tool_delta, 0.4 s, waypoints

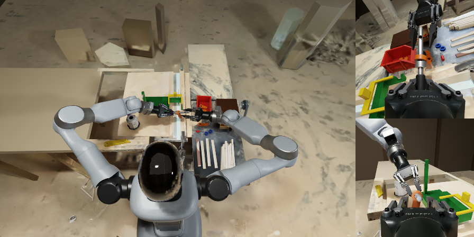R 52 1033 650, -93 23 27, 28 0 96, 41. L -14 1077 674, 78 59 20, -5 37 -93, 20. Camera 1215, 1 86 51, 100 -2 0

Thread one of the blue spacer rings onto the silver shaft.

R484505429502484497501 L500500500500500500480
